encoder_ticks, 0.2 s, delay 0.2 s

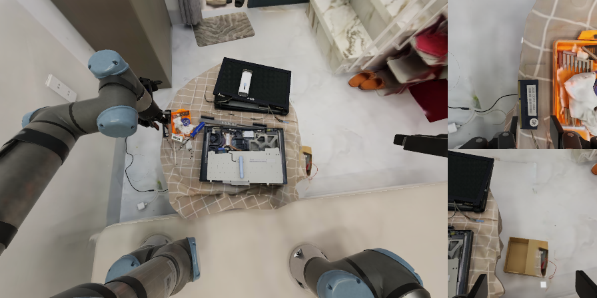R joints -71 -53 -112 -77 81 15, 373 -367 315, 51 0 -86, 1 -100 1, 87. L joints -74 -95 -110 -66 90 4, 507 315 51, -1 0 -100, 22 -98 0, 36. Camera 229 24 628, 31 4 -95, 6 -100 -3
1237,1448,779,1172,2964,2217,87,1212,971,800,1296,3071,2089,36

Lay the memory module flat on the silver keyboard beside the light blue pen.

1237,1448,779,1172,2964,2217,88,1224,968,801,1299,3072,2098,36
